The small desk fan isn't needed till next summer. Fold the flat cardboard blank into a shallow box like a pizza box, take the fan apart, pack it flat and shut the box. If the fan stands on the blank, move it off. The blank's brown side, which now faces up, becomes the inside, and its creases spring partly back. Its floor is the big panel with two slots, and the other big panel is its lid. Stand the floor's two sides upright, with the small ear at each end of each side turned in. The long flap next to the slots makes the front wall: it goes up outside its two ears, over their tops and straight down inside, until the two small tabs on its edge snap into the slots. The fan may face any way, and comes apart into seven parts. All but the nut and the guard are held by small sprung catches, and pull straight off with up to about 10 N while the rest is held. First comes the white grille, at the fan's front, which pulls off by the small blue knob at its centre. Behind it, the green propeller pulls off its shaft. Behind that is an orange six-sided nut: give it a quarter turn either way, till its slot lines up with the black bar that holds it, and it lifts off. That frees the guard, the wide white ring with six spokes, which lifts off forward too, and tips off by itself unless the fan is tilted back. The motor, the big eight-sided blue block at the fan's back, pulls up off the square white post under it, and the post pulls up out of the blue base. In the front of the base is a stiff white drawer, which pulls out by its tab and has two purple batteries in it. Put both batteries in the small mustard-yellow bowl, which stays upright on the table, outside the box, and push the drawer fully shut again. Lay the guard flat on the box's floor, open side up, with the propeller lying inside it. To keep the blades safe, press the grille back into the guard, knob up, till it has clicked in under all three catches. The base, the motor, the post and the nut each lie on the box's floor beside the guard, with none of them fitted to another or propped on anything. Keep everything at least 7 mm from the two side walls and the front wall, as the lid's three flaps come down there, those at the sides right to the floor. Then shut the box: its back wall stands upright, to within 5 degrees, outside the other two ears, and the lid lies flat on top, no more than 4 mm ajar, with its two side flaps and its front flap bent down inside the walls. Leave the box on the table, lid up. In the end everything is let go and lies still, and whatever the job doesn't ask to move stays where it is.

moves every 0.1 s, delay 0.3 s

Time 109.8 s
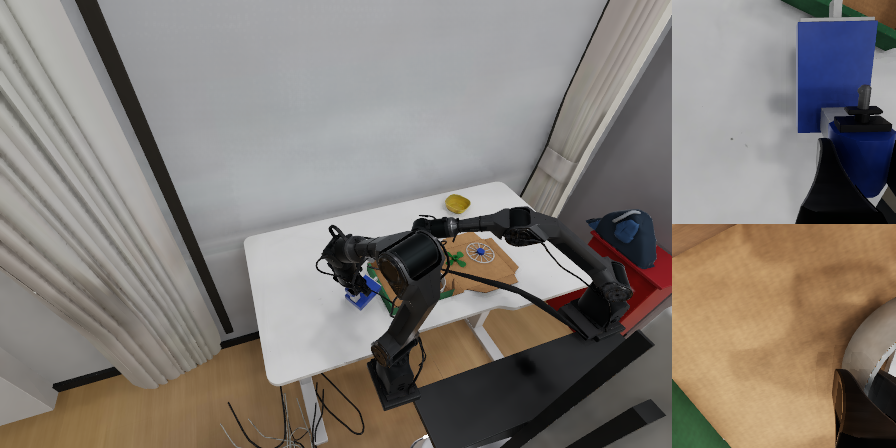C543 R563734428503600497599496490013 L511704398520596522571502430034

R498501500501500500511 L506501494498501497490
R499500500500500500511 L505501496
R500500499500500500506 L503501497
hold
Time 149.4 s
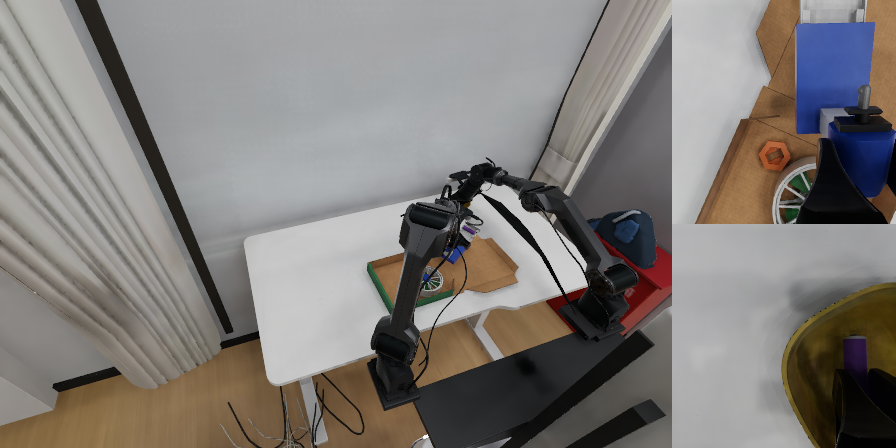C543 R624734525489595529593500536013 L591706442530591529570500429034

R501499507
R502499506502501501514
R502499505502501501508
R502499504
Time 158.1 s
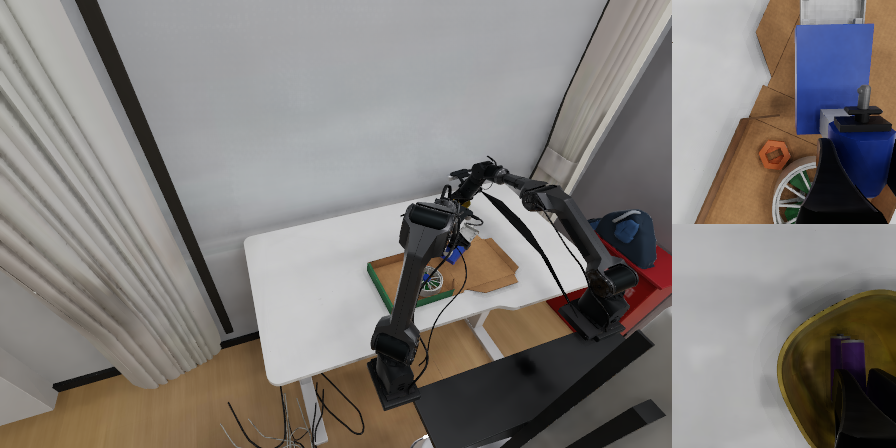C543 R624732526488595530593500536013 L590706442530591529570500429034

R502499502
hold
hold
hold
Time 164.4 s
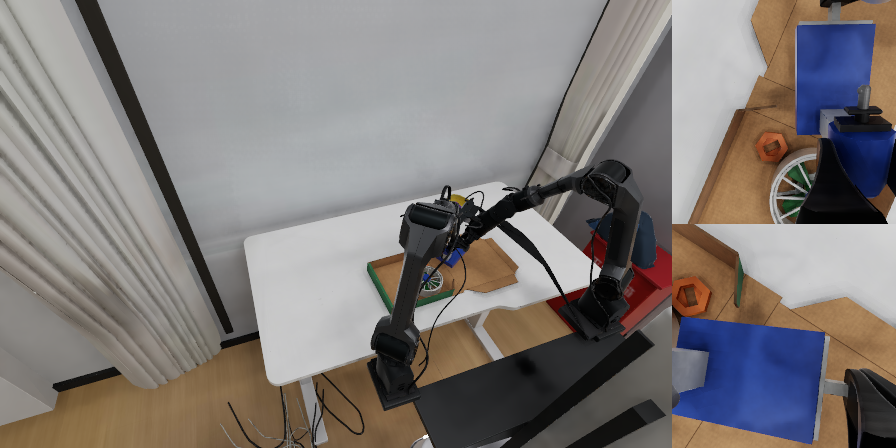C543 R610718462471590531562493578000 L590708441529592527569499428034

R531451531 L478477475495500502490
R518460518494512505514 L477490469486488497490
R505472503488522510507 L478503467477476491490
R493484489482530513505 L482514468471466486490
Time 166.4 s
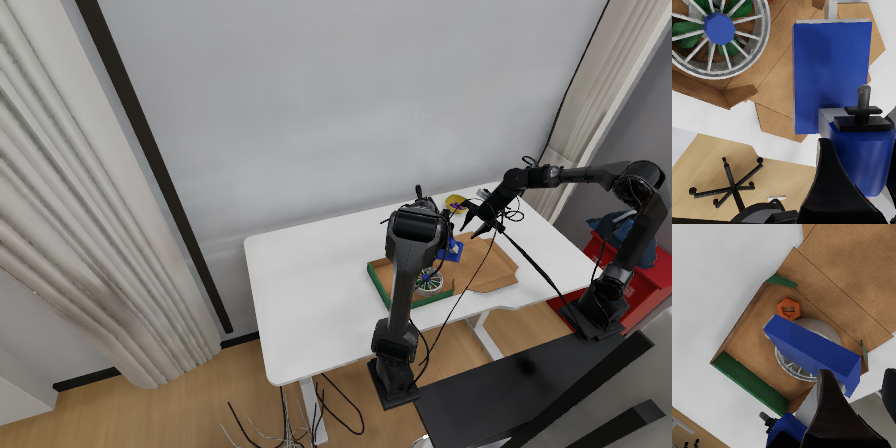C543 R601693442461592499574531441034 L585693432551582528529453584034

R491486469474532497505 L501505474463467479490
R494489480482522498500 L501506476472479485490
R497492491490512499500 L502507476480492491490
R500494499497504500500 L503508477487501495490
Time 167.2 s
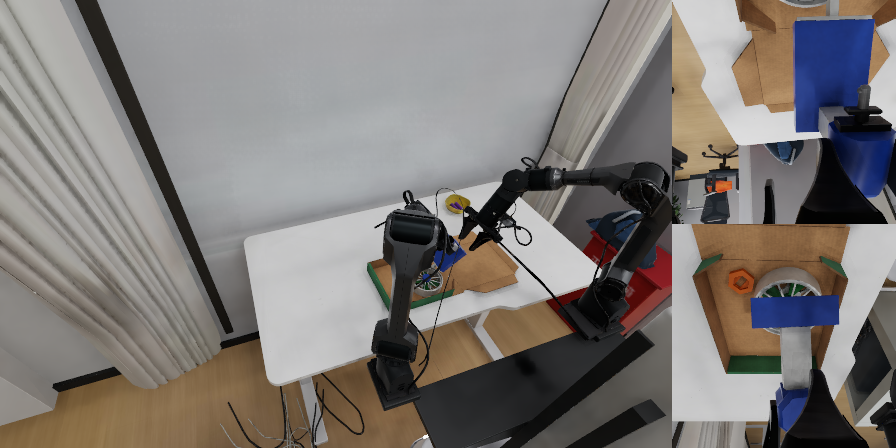C543 R596689428459590484535500406044 L583692431557577529465491593034

R500498501 L503505484493503498490
L503503490496503499490
L502501495
L501500498
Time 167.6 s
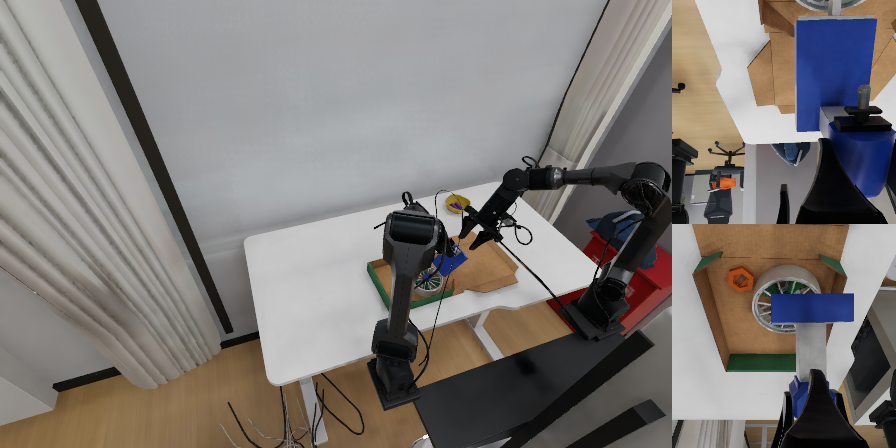C543 R596688427459590484535499406044 L584693428559577524466498594034

hold
hold
hold
hold
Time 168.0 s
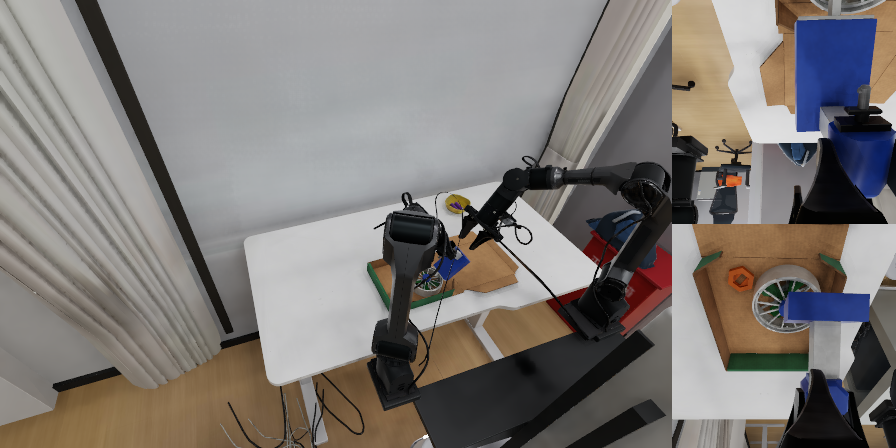C543 R596688428459590484535499406044 L584693426560577521467500594034

R494511501497500500500
R488521502495500500500
R485528501495500500500
R485530500
R486527499
R487526498
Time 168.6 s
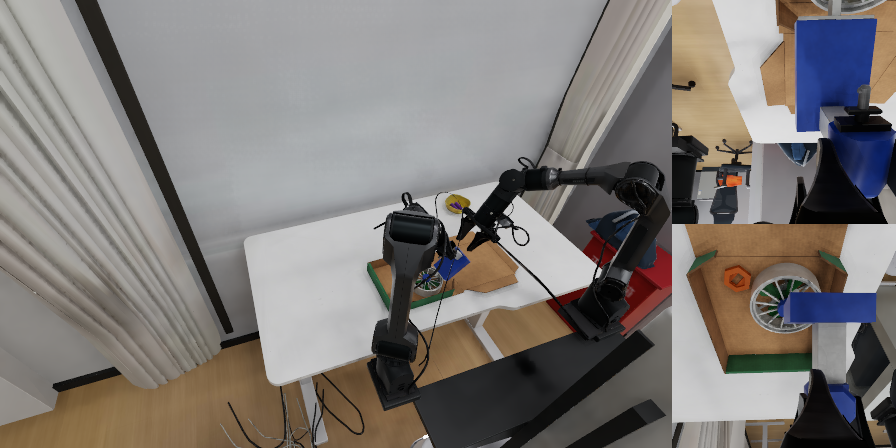C543 R594691427459589480534495406044 L584693426560577520467500594034

R491520497
R495516496
R498511497
R500509497
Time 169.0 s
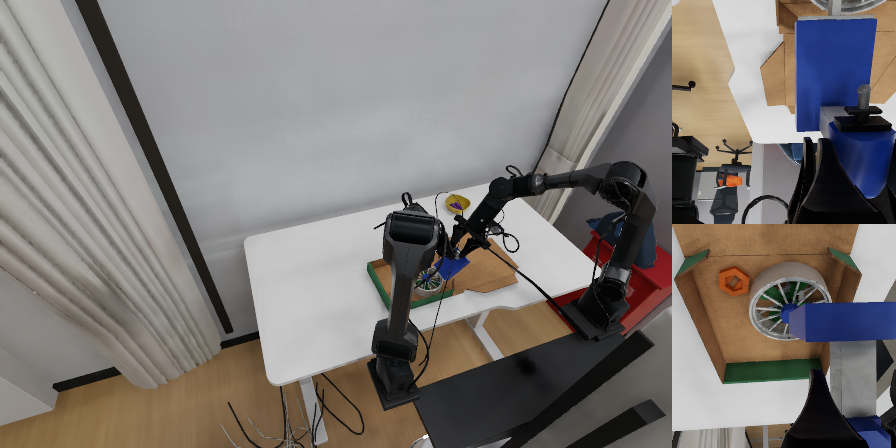C543 R590698428458588479533494406044 L584693426560577520467500595034

R501508497500499499482
R501508497500499499482
R501508497500499499490
R501506498
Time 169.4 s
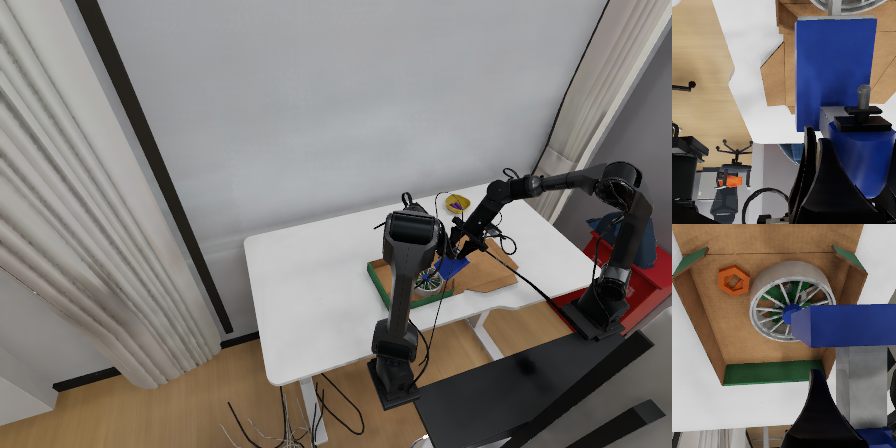C543 R589699428458588479533494406040 L584693426560577520467500595034

R500504499
hold
hold
R500500499500500500484
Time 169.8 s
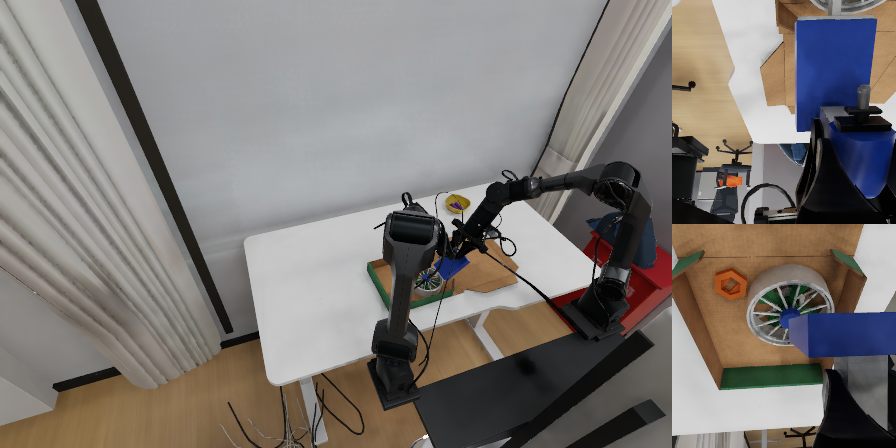C543 R589701427459589479534494406026 L584693426560577520467500595034

R500500499500500500484
R500500499500500500488
R500500499500500500489
R500500499500500500489
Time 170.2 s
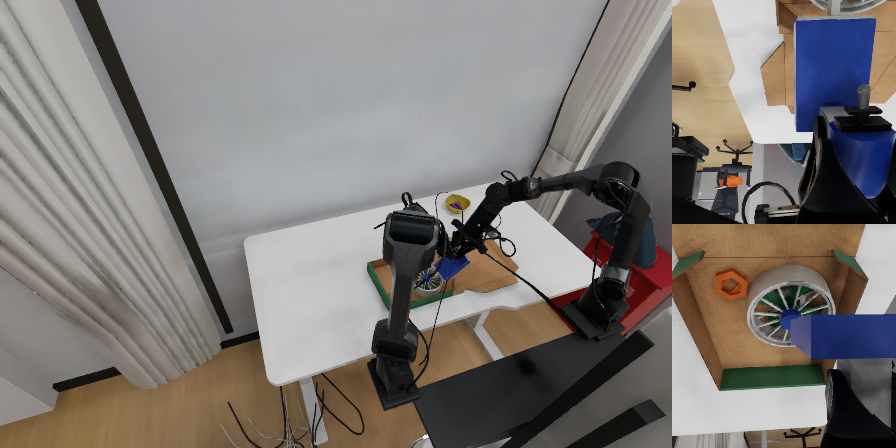C543 R589701427459589479534494406022 L584693426560577520468500595034

R500499499
R500499500
R500499500
R500499500
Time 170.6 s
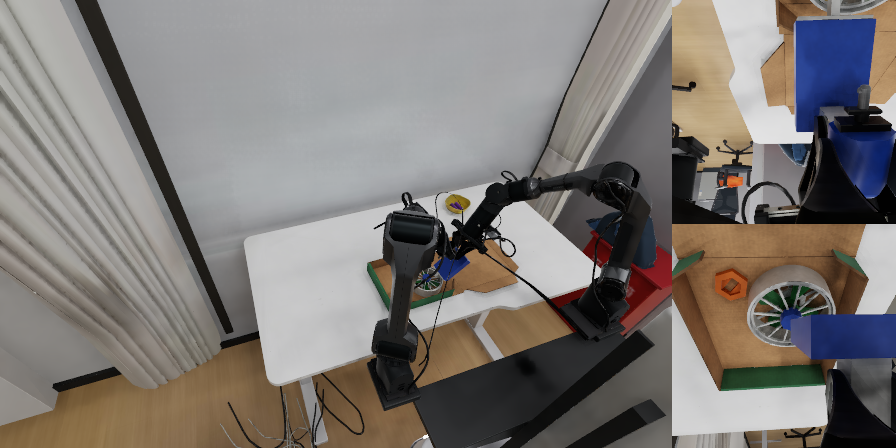C543 R589701427459589479534494406022 L584693426560577520468500595034

L497497499
L494495498
L492492498
L490490497
R501500502 L489488497
R502501502 L488487497
R503503503 L487486497
R505504503 L486486497
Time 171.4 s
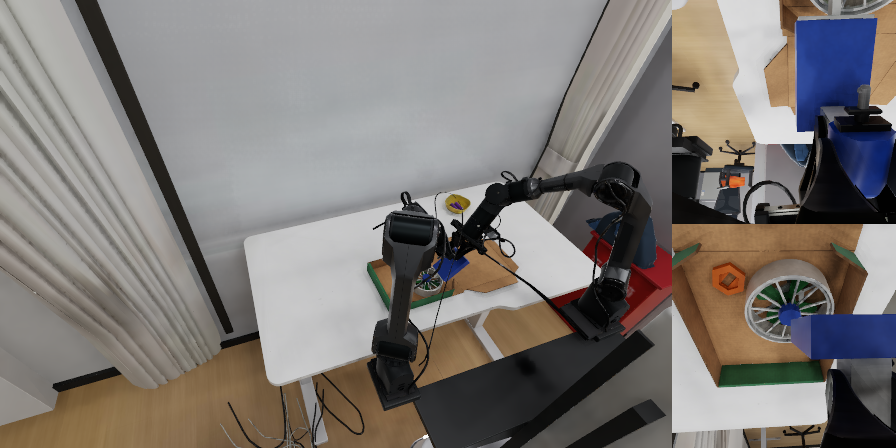C543 R588701426458588479534494406022 L583693425560578519468501595034

R506505504 L486486497
R501501502 L488490496
R498498501 L488490495
R497497500 L486489494
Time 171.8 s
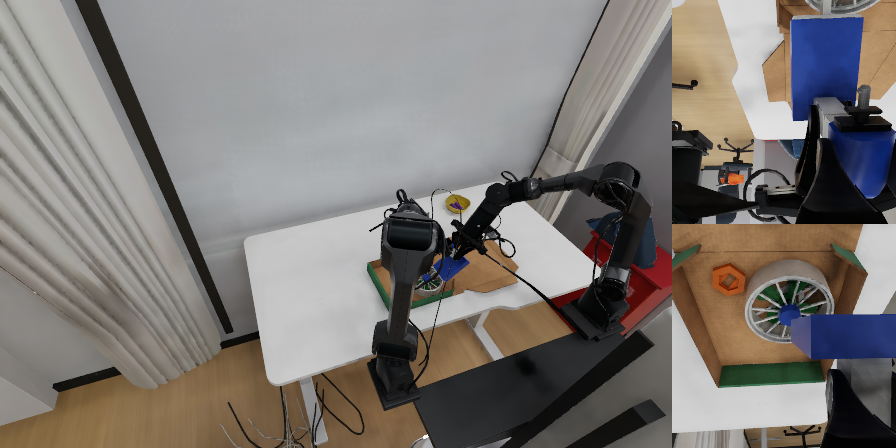C543 R589701426459589479534494406022 L580688424561577521468500595034

R497497500 L489492495
R498497500 L493496496
R498498500 L496499497
R498498500 L497500498
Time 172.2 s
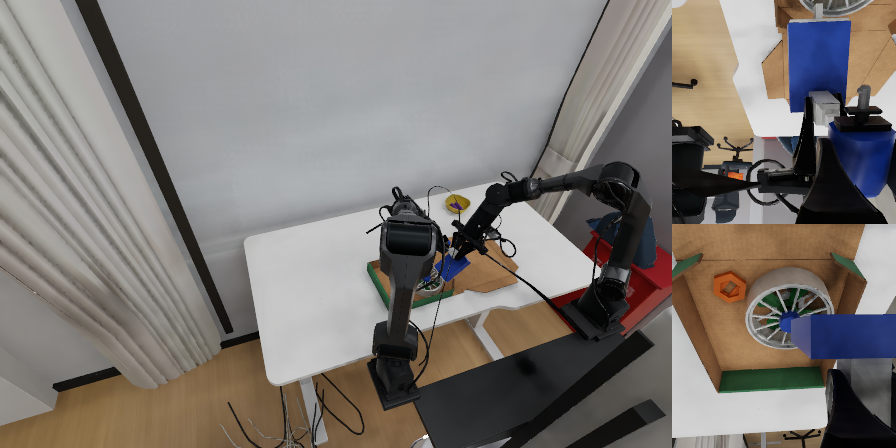C543 R590702427459589479534494406022 L577685423561577521468500595034

R498498500 L498500498
R498498500
R498498500
R498498500
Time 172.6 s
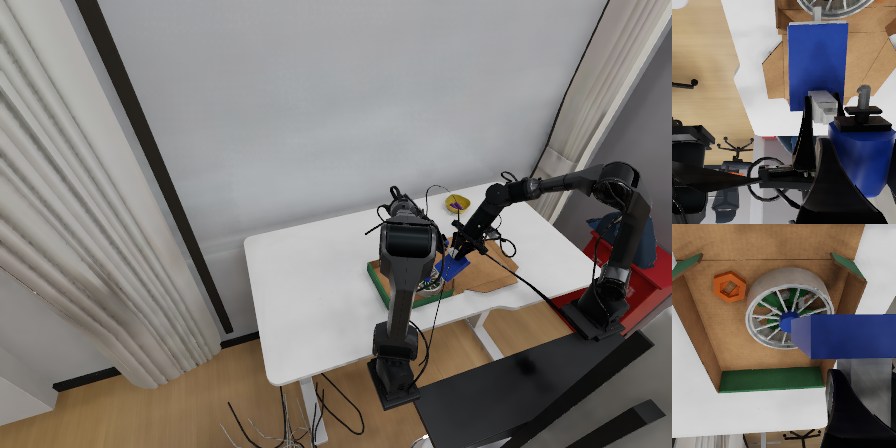C543 R590702427459589479534494406022 L575684423560577521468500595034

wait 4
L494510500509514507490
L488518500518527514490
L484525500524539520490
L482529500525544522490
L481530501525546522490
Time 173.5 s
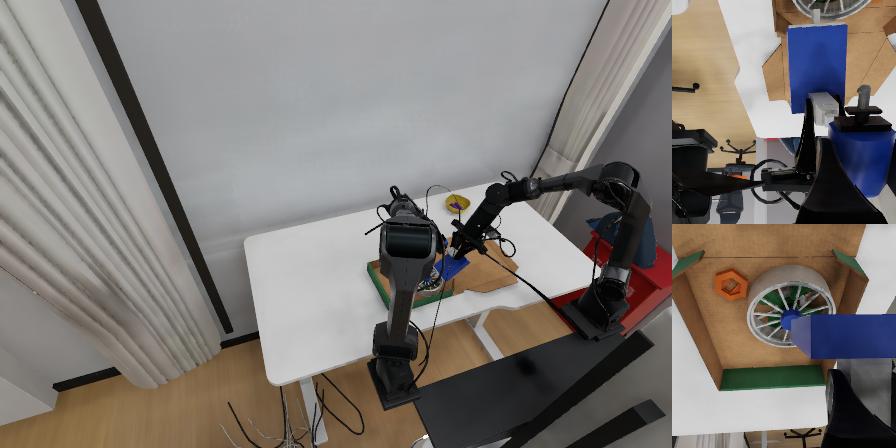C543 R589701427459589480534494406022 L574684423559578520474495596034

L481528502525547521490
L481527502524548520490
L480526502522549519490
L480526502520550518490
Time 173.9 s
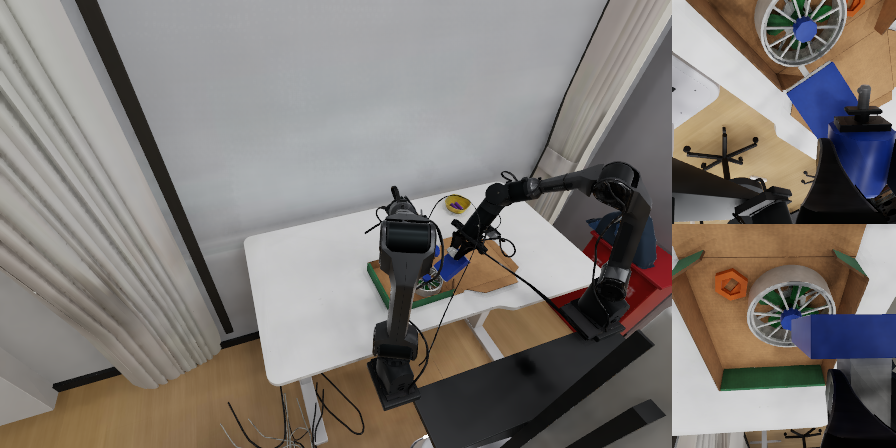C543 R589701427459589480534494406022 L569692421550585515525469592034

L480525502519551518490
L480524503519551517490
L480522503518552517490
L480522503516553516490
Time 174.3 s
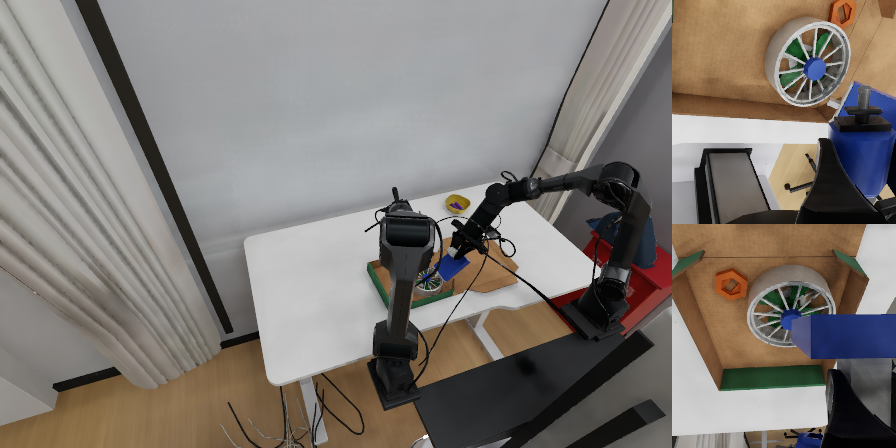C543 R589701427459589480534494406022 L563699420540591510574461555034

L480522502515553515490
L480521503513554514490
L480520503512554514490
L480520502510555514490
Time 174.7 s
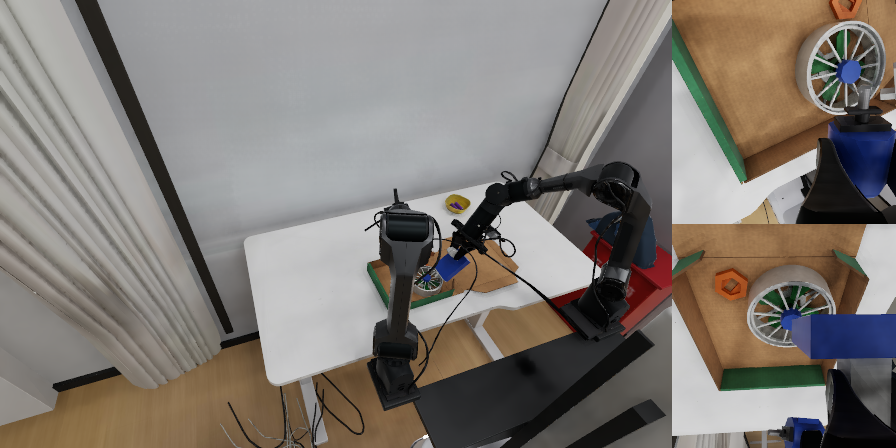C543 R589701427459589480534494406022 L556706420530595507595470497034

L481519503510555513490
L482519504508556512490
L483520504507556512490
L491527504504539508490
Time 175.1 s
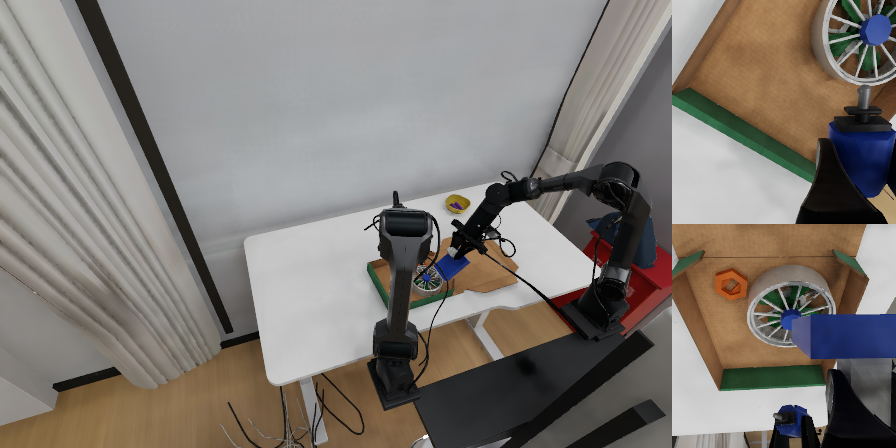C543 R589701427459589480534494406022 L550711420519598503579486440034

L499533506503522505490
L503526505502509502490
L504516502501505501490
L503508501501503500490
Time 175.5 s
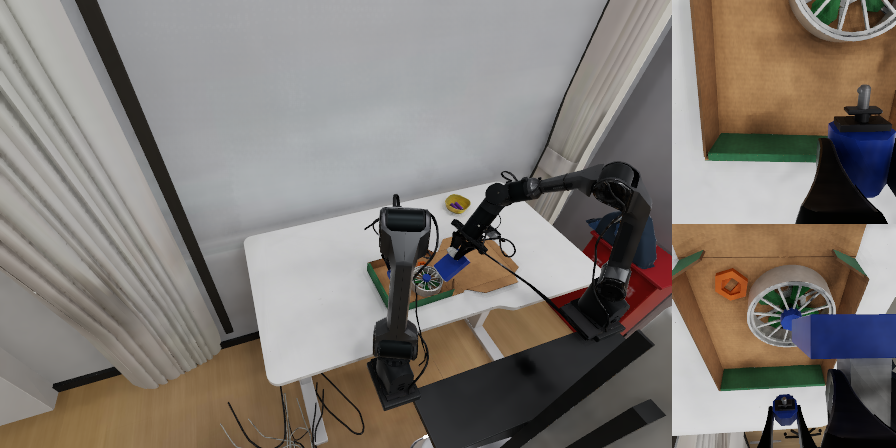C543 R589701427459589480534494406022 L545717420510599501538497408034

L502505501
L502505500
L502505500
L502504499
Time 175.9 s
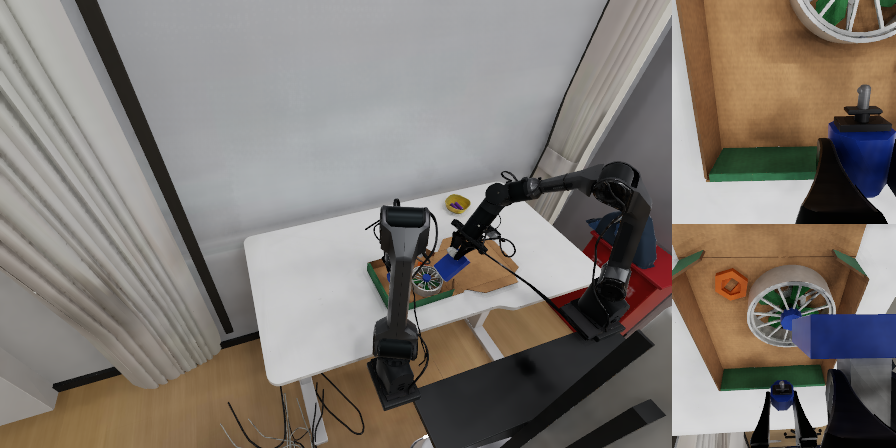C543 R589701427459589480534494406022 L545722421510600502535498406034

L502503499
hold
hold
hold
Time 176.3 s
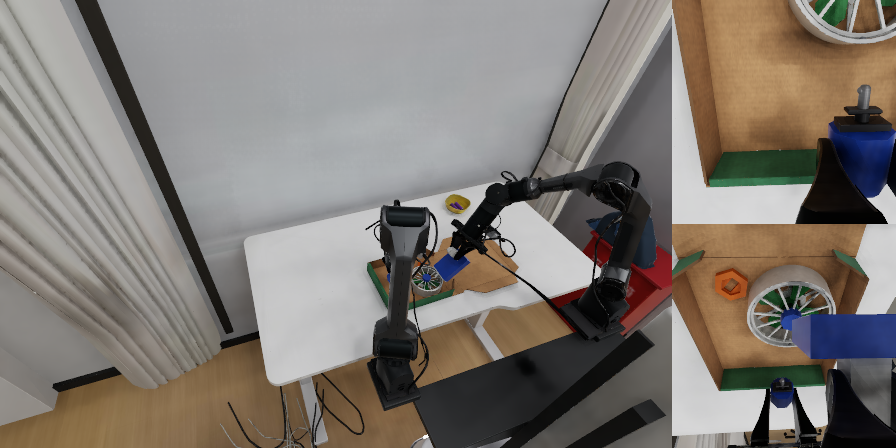C543 R589701427459589480534494406022 L545723421510600502533498406034

hold
L502511499
L504522498
L505530498
L506532498
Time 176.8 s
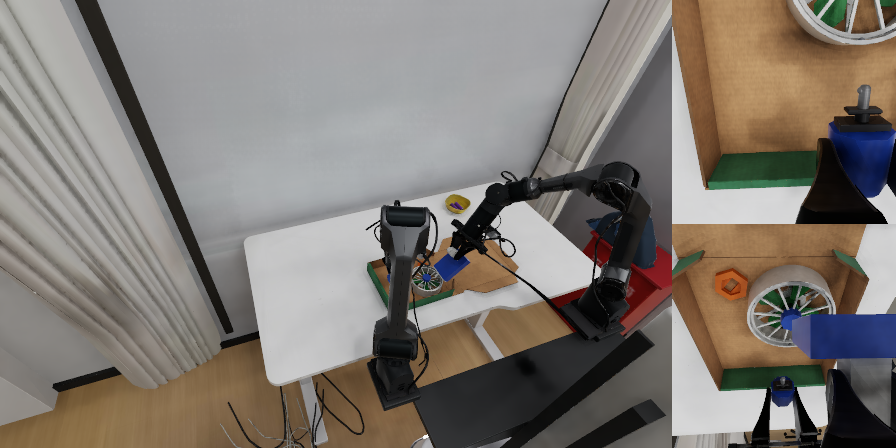C543 R589701427459589480534494406022 L546723421509600502533499405034

L504524499
L503516501
L501508501
L501503501
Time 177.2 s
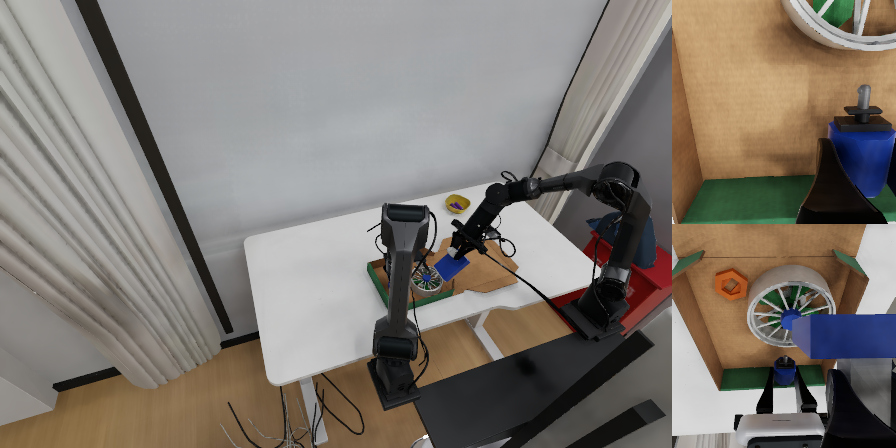C543 R589701427459589480534494406022 L547733420509600501532498405034

L500500501500500500514
hold
L500500500500500500495
L500500500500500500487
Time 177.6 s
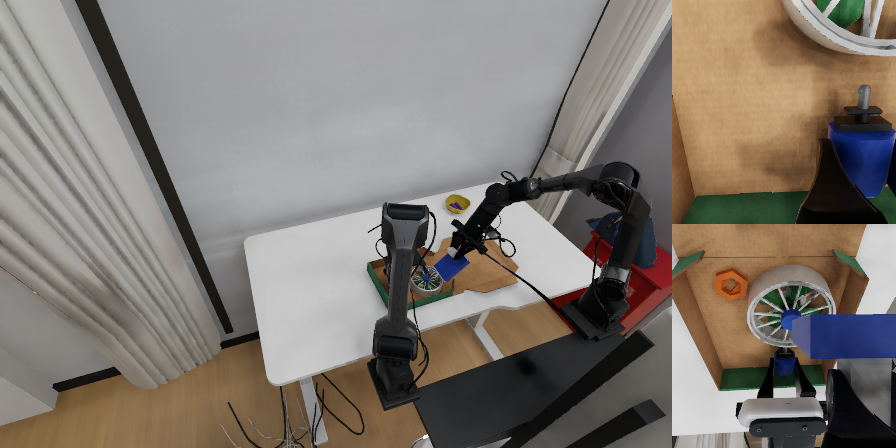C543 R589701427459589480534494406022 L547736420509600502532499405035

L500500500500500500493
hold
hold
hold
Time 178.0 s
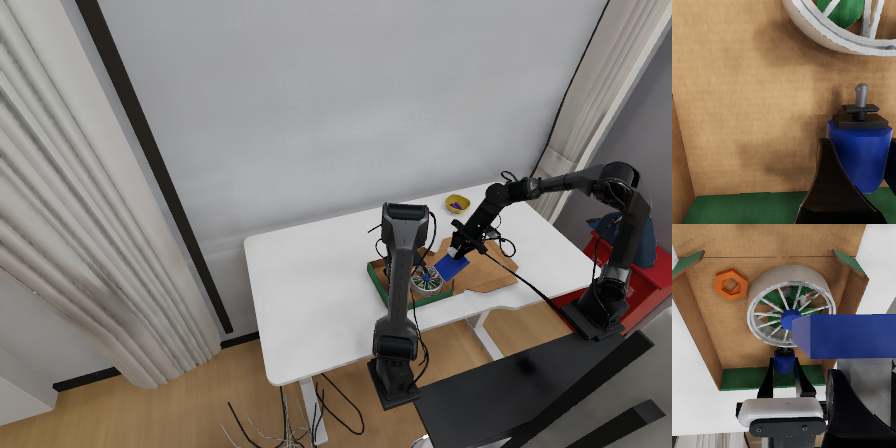C543 R589701427459589480534494406021 L547736420509600502532499405034

L500500500500500500511
L500500500500500500511
L500500500500500500506
hold
hold
